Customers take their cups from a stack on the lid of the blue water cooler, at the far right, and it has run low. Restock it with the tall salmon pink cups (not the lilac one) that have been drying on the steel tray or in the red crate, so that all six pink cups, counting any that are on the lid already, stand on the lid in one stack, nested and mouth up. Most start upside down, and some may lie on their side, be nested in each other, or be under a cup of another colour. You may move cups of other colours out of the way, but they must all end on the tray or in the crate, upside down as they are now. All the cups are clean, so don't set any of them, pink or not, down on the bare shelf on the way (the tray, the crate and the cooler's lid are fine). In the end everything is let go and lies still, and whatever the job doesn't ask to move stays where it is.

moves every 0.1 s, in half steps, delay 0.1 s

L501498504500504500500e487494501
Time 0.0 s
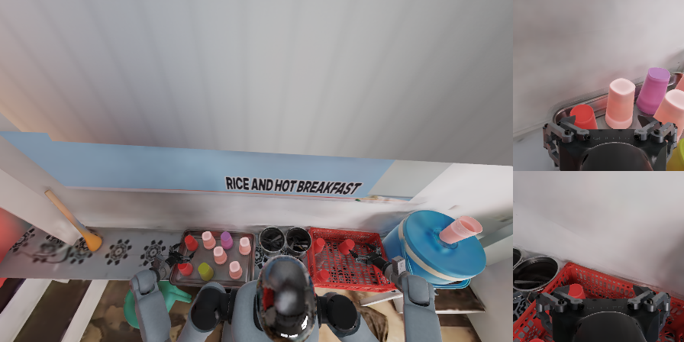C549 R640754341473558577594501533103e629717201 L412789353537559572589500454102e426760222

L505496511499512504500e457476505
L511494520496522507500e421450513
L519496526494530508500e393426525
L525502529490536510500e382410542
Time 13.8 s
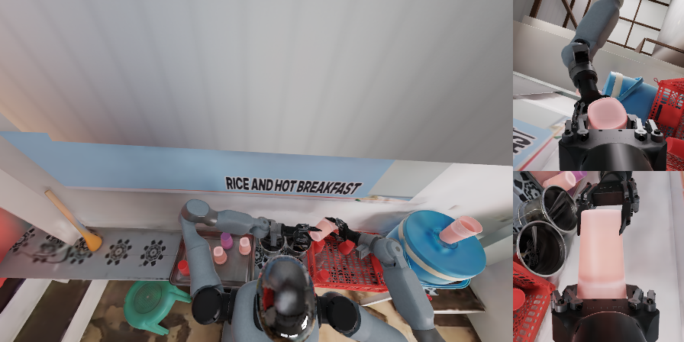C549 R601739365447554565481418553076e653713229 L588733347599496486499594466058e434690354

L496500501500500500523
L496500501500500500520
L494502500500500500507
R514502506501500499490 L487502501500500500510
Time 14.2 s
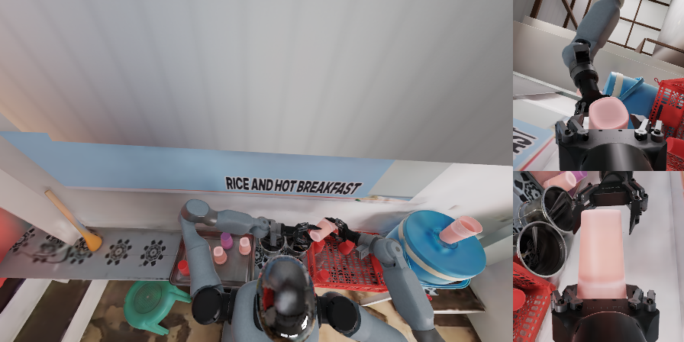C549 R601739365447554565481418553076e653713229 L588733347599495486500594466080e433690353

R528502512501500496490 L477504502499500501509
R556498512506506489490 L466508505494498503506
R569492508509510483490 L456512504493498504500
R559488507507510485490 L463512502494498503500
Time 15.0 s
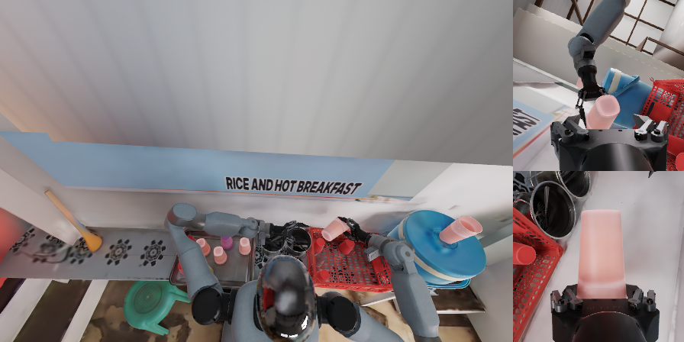C549 R621738366464557573470418549076e650716224 L573736350599498490497590457088e421689347

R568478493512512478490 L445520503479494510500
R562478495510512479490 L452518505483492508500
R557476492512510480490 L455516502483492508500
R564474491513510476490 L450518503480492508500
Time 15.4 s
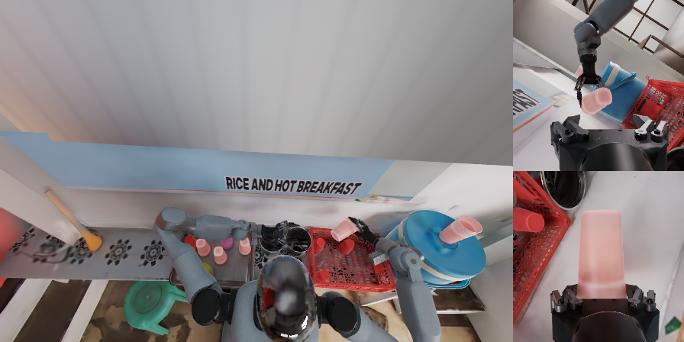C549 R634734365479557580461420546076e646719219 L563739351600502495495583445088e412687340

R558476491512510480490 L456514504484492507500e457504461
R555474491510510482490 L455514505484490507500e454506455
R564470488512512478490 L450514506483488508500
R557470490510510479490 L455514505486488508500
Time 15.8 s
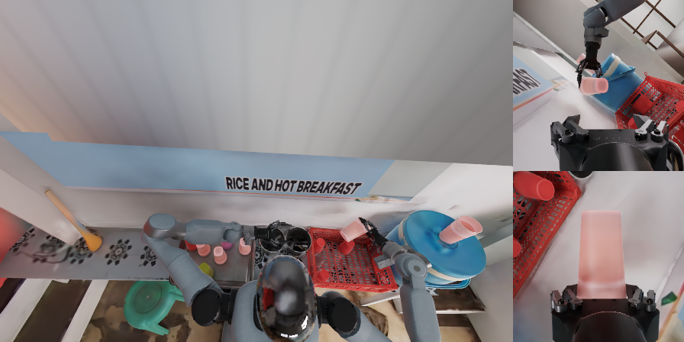C549 R647730362493553585452424544076e642722215 L553742352600507501495576435088e403687332

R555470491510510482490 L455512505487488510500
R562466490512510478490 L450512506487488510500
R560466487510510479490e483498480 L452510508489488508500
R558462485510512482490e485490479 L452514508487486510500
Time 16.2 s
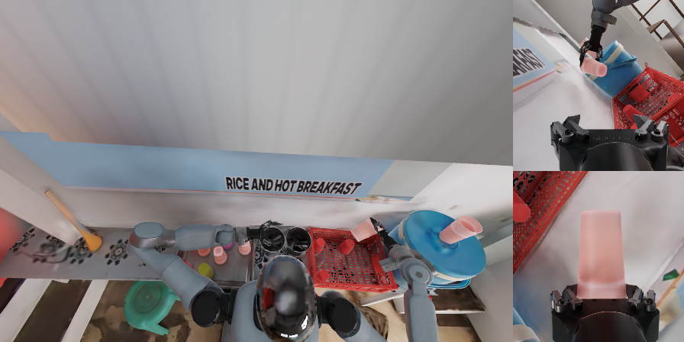C549 R659724360507547588443429542076e639725212 L543745354599514509497569428088e394686321

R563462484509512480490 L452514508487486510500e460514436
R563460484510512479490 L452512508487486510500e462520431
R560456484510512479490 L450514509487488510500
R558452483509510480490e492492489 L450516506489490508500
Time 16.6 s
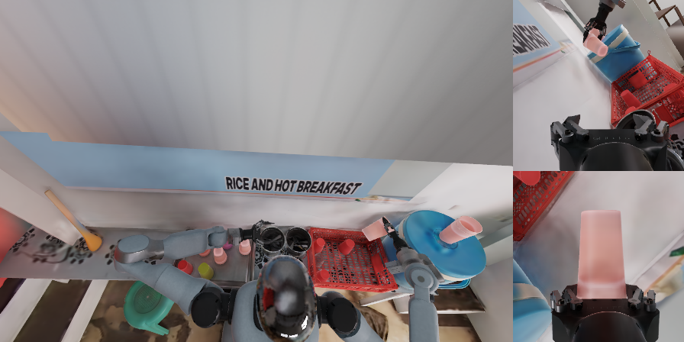C549 R671717357521539590436436543076e636724209 L532748357596523518500562421088e387688308

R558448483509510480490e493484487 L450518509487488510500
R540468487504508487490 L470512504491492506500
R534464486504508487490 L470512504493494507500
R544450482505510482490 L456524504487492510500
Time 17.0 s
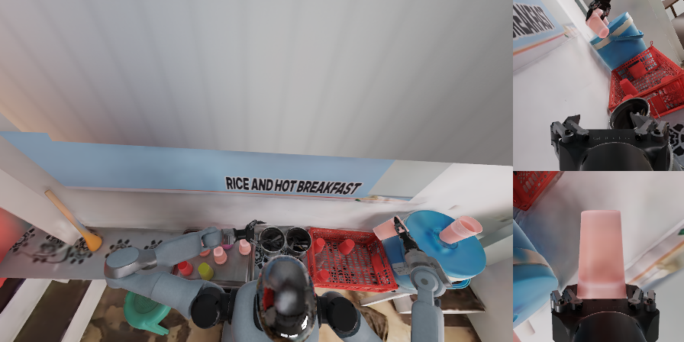C549 R680709354531532590432442544076e635723208 L524751358593530522502556417088e382692297

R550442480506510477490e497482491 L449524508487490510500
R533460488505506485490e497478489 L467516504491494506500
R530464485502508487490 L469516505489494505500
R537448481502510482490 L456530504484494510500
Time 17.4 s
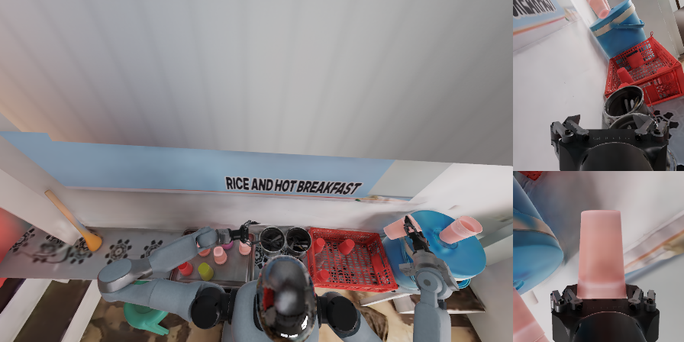C549 R686701351538526589428449546076e635721207 L517754359590536524503551414088e380696289

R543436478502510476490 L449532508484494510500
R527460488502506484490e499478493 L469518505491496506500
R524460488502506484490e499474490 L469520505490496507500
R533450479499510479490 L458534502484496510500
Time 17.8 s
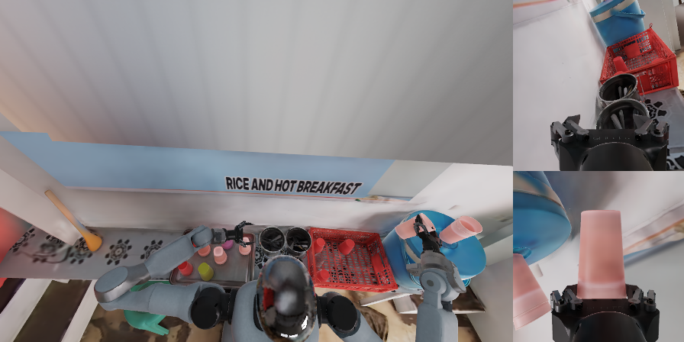C549 R693691347547519586424459551076e635719206 L508760360586545523503541409088e379701282

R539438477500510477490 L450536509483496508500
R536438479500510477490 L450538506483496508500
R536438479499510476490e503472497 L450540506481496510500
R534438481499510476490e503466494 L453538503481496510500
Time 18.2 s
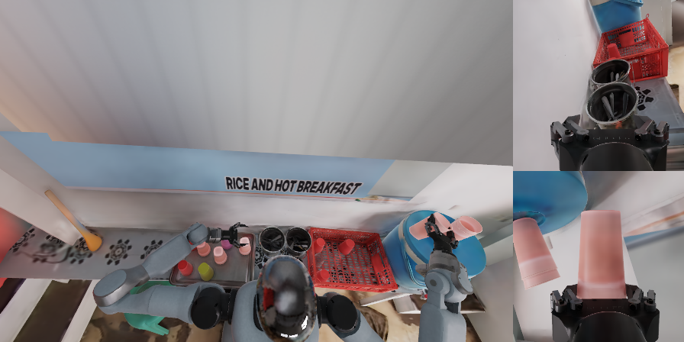C549 R701680343556511582422472557076e636716206 L498768360582553519502530405088e379702280

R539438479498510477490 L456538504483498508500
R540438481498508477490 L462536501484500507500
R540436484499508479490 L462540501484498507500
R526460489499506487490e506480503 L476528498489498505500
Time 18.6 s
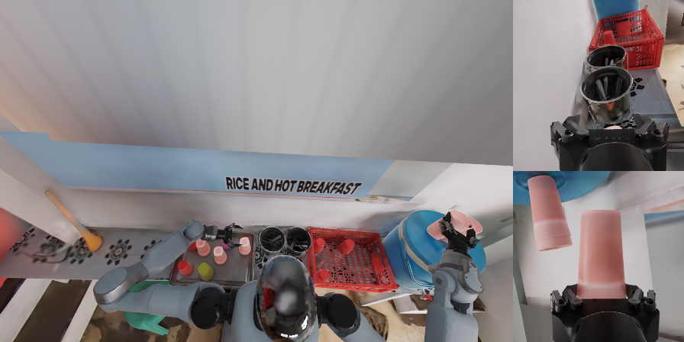C549 R708668339563503578423487562076e637711206 L490775360579560513502519402088e379701282

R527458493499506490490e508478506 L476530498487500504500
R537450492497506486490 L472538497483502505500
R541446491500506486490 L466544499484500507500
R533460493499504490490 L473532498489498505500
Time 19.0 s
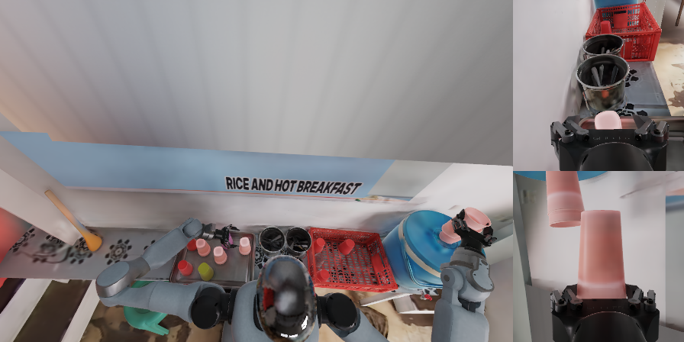C549 R714659337566498575425495566076e639707208 L485781360577564507501510400088e379698286

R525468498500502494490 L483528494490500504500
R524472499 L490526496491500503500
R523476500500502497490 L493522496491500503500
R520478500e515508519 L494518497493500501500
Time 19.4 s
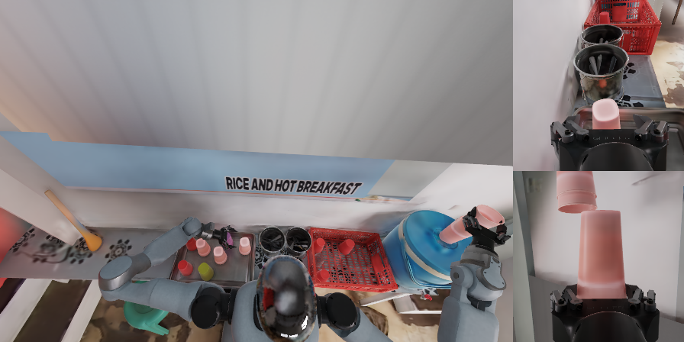C549 R720653336567496574426498567076e641705210 L482786360575566504502504400088e380696290

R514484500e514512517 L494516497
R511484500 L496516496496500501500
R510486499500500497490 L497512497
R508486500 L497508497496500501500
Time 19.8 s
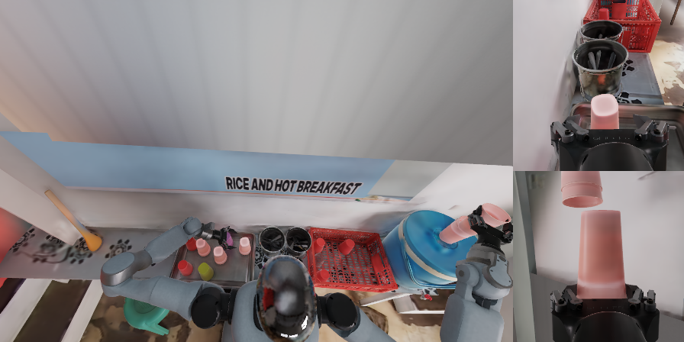C549 R722651337567496574426499567076e643706213 L481789360574567502501501400088e381694293

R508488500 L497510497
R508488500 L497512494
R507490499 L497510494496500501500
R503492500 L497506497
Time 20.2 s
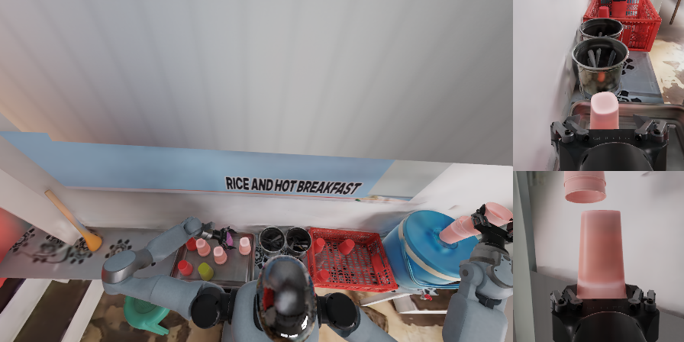C549 R724649337567495574426499567076e644705214 L480790360574567501501500400088e381694294

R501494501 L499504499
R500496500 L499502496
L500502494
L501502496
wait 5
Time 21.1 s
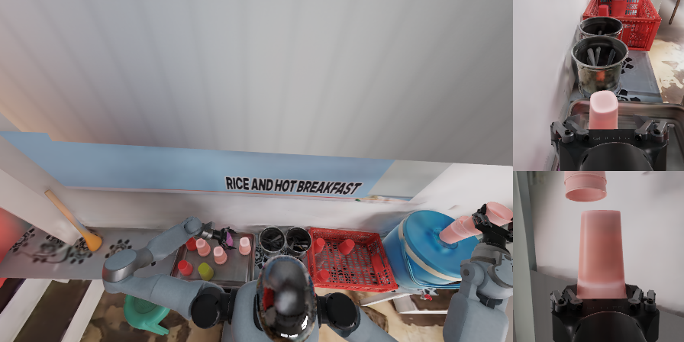C549 R724649337567495574426500567076e644705214 L480790360574568500501498400088e381693295

hold
R508502506501500499490 L503504500
R518504510 L507506502
R536520523500500497490 L513510502
R553526532499500496490 L517514503
R560544536497500497490e521508530 L521518502
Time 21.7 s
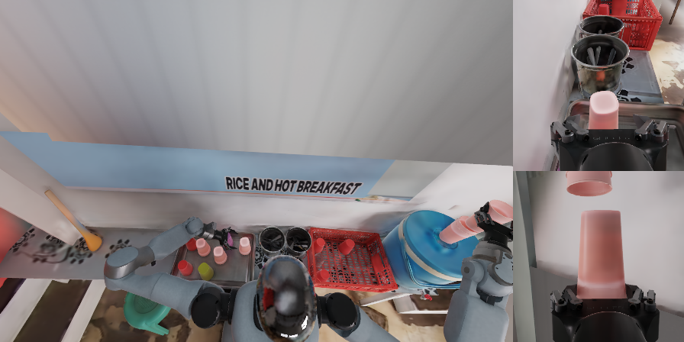C549 R728648338567492574426500567076e645705216 L482792360574568500502498400088e382693297

R559546532499502496490e519512529 L523520503
R536534520 L516514502
R520548509 L518514505
R513562504 L525518506
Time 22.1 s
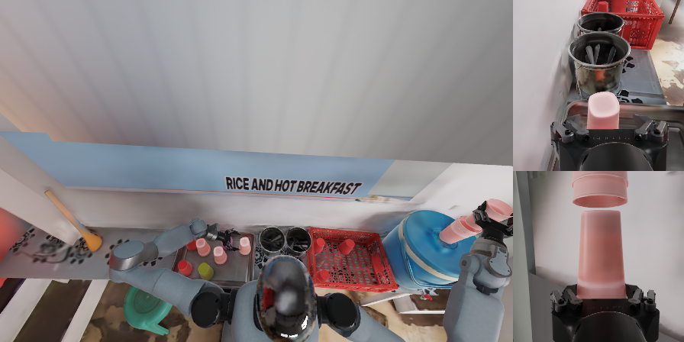C549 R738656345567490573426503568076e649706220 L486796360574568500502498400088e385691304

R508558503 L518514505
R503556500 L513512504
R501564499 L517512506
R503558500 L514508503
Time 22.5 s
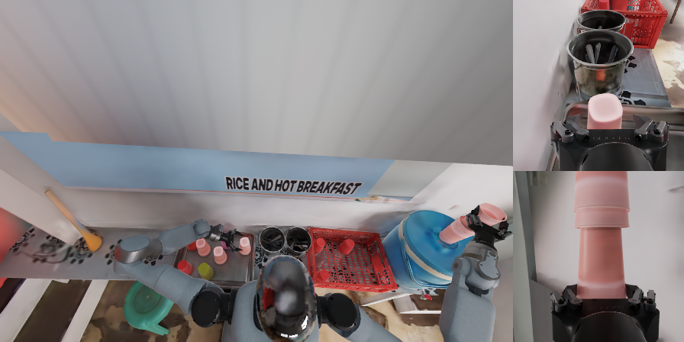C549 R740666345567490573427503568076e647707218 L490800360574568500502498400088e387691309

R501554501 L513508504
R501560499 L514508506
R501564499 L513508504
R500548500 L511506506
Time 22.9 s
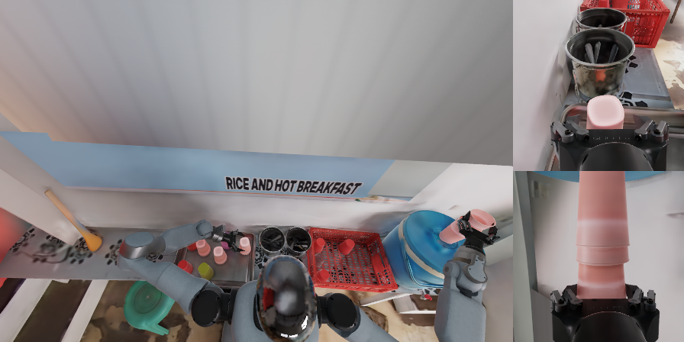C549 R740678345567490573427503568076e645708215 L493802360574568499501498400088e389691313

R500532500 L508504506501500499460
R501526499 L507502504501500499460
R499514499499500501527 L504500504501500499460
R497510497499500501527 L501498504501500499460
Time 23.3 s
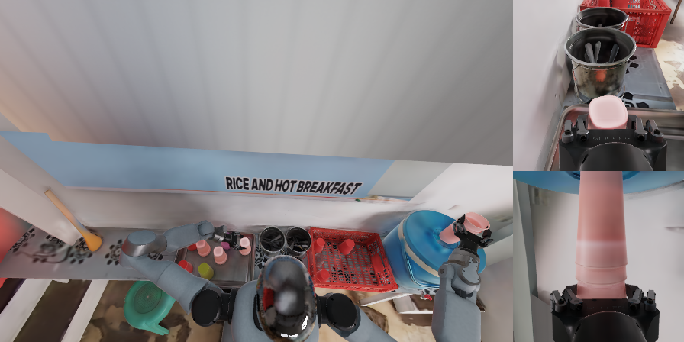C549 R741683344567491573426503568077e644708214 L494803360574567499501498400059e389691315

R497506497500500500523 L500498506503500500460
R497504497500500500508 L500498506503500500460
R489496488 L500484506
R481486480 L499472504
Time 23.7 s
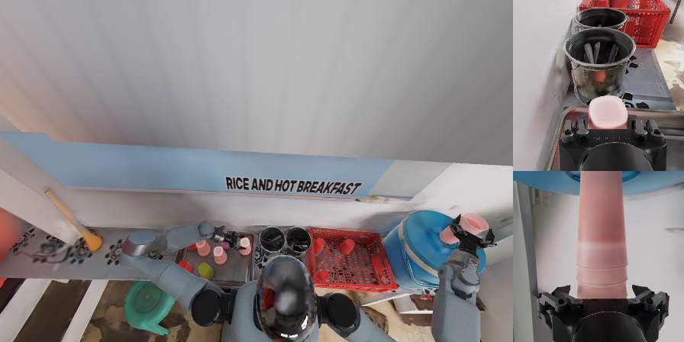C549 R740683344567491573426503568101e643708213 L494803361574567500501498400059e389691314

R461464465 L501446501
R444450457 L503426500
R427438454 L506410500
R419436456 L506406500
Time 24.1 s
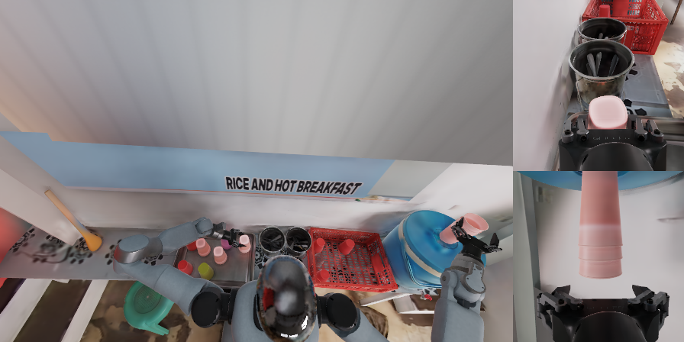C549 R732676336567491573427503568101e638709207 L494792361573568500502498400059e386689307

R414440466 L506408500
R416444473 L504414501
R441464488 L503442500
R468482495 L503468500
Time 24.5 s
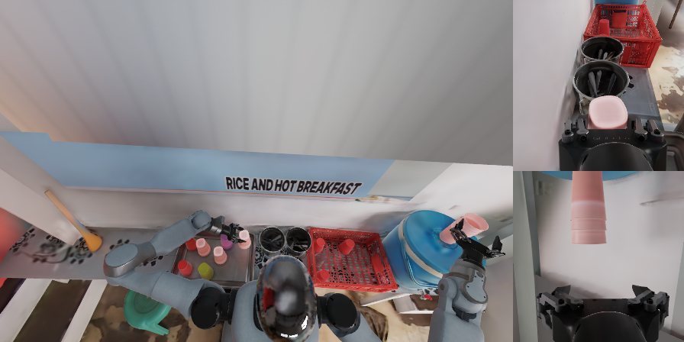C549 R716664329567491573427503568101e631710201 L494775361574568500501499400059e383689299

R483496497 L501484499
R486496497 L503486500
R490496498 L501486499
R490496498 L501486499
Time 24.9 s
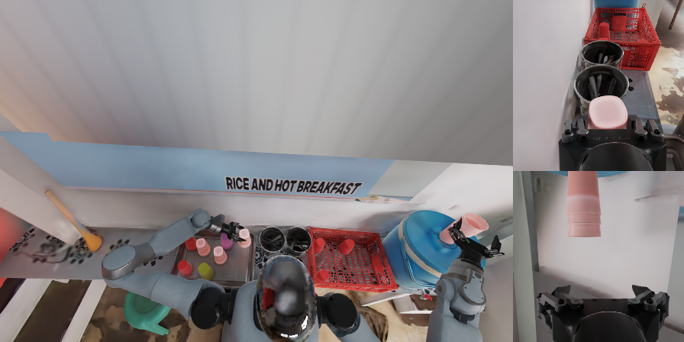C549 R712662329567491574426503568101e630710200 L494772361574567500501499400059e383689297

R490496498 L503488500
R490498498 L500488500
R493500498 L500490500
R496500499 L501492501
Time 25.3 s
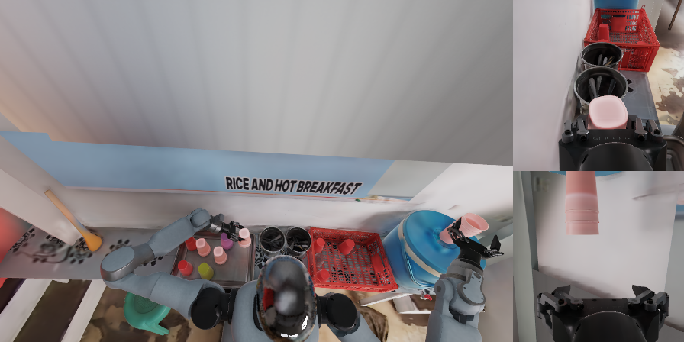C549 R711661329567491574426503568101e630711200 L494770361574567500501499400059e382689297

L501496499
hold
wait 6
R494504500499498501500 L506496500
R490508501499498504500 L511490500501504499490
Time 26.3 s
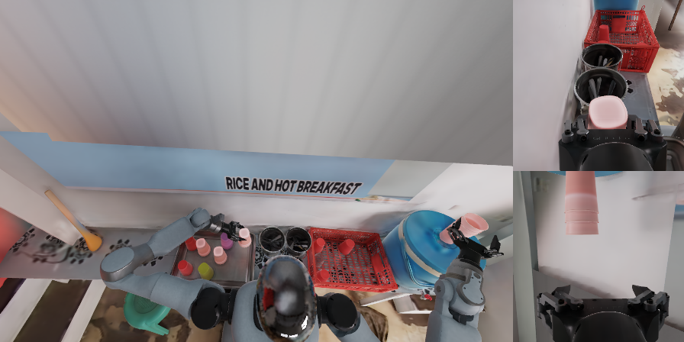C549 R710662328567491574426503567101e629711200 L495769361574567500501499400059e383689297

R476516504498496513500 L527480502501508496490
R463526505495494518500 L537474501503510494490
R452530505495492521500 L547470499506512492490
R445536506495490524500 L554464501507514490490
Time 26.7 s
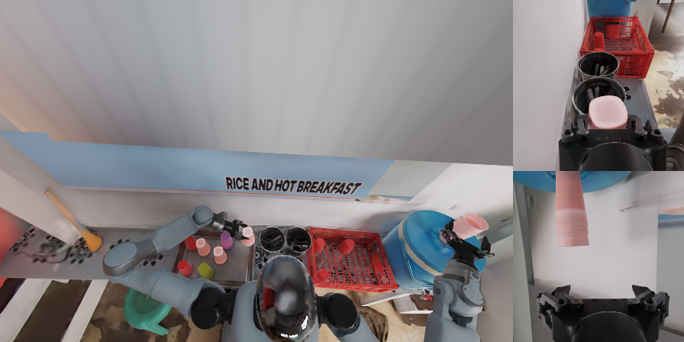C549 R705667329565501576424496565101e628710199 L501764361576565497495501400059e384686301

R455526505495492518500e480474483 L541474499507510493490
R455526505497492520500e479468481 L542474501509508492490
R449538508494492523500 L554470495509512489490
R452534508494492520500 L551470495509512489490
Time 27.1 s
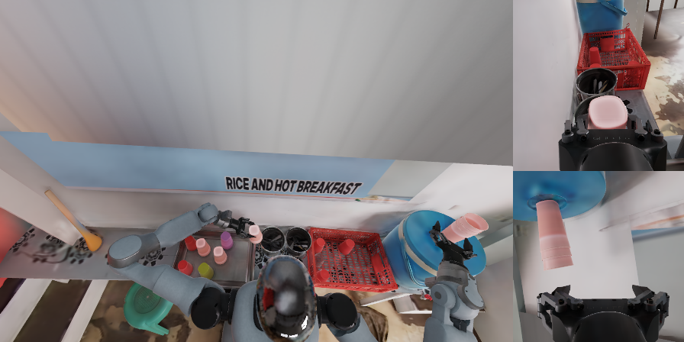C549 R694674331558513580421484560101e625707196 L510758361580560495488508401059e387682307

R449532508495492521500 L548474495509508489490
R446538508495492524500 L554472495510508487490
R446536508495492521500e485478490 L555472491512510486490
R448536509494492520500e485478490 L551476492512508486490
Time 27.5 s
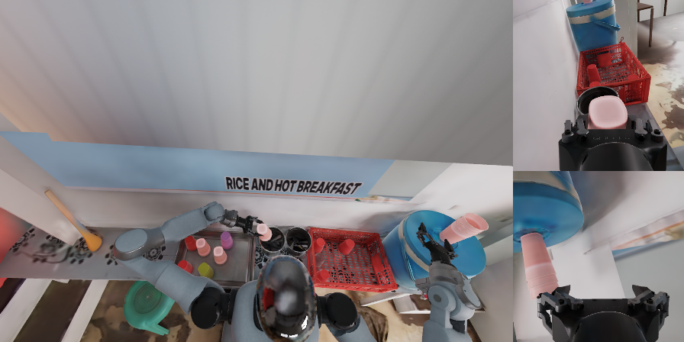C549 R683681332550525583421472555101e622705194 L521751360585553493482517403059e390680312

R445540509493492521500 L548480492512506486490
R443540510494492523500 L550478491512506486490
R443540510495492521500 L548482489512504486490
R442540512495492521500e504502501 L548482489513504485490
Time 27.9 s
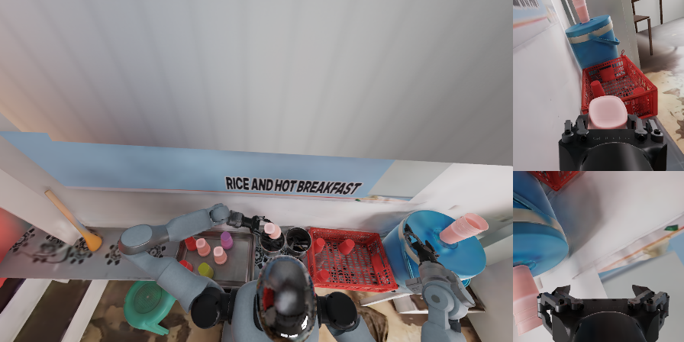C549 R672689334539536585424461552101e620702193 L531746359590544495481528406059e393680317

R443540513494492523500e511508506 L545484487513504485490
R442538517495490524500 L545484487513504485490
R440538519494490525500 L547486485512502483490
R447538515494492523500 L541488488510502485490
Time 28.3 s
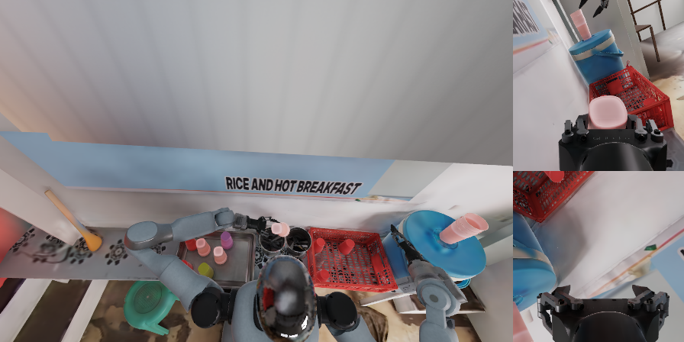C549 R660697337526545585429449548101e621702193 L541742358594534497483540410059e395681321

R447536515494492523500e528520517 L543490487513502485490
R443540516492490527500e536532523 L547486488516500482490
R450526518495490521500 L540490484510502485490
R454528516494490523500 L540492484510500485490
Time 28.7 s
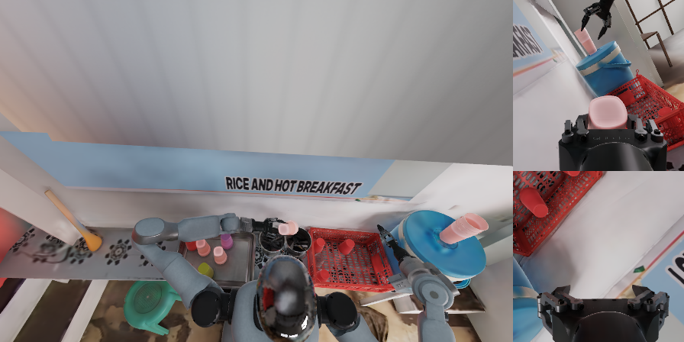C549 R648705340512552584436439547101e625703196 L550740356597523500488551415059e399684326

R446536519494490528500e532516525 L547490488514498480490e522532534
R463530514495492521500e534534526 L536494485509500486490e518530527
R459524518495490521500 L537494486507500485490
R449532519492490530500 L547488488513498479490
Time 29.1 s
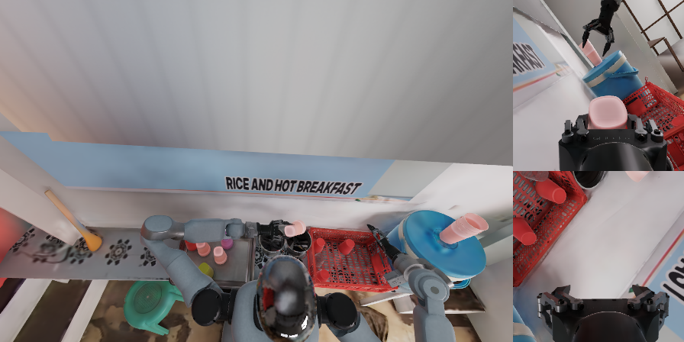C549 R639711343497556583443431545101e630706200 L558738354599511502495560420059e403689332

R464528512493492521500e526516524 L534496486509500486490
R464528512493492521500e529524527 L534496489509498486490
R447528520494490531500 L547490491513496479490
R464526515495492521500 L536500488507498485490
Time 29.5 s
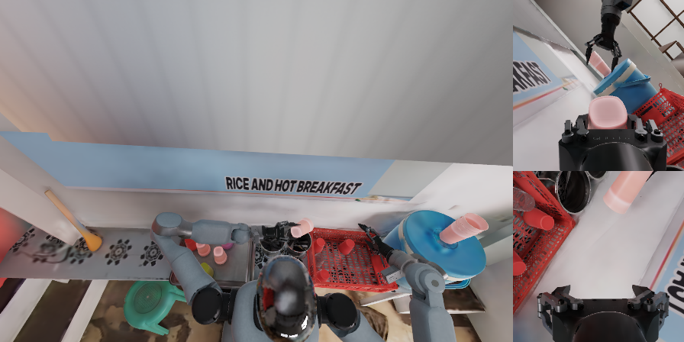C549 R630717346481558579454424545101e635707204 L566735352600498504504567426059e409694339

R467528515493492521500 L535498494509496486490
R452534519491490528500e531510532 L548492492513496479490e569520548
R464526515493492521500e524518527 L537498486507498485490e563500542
R467522515494492520500 L534506492506498489490
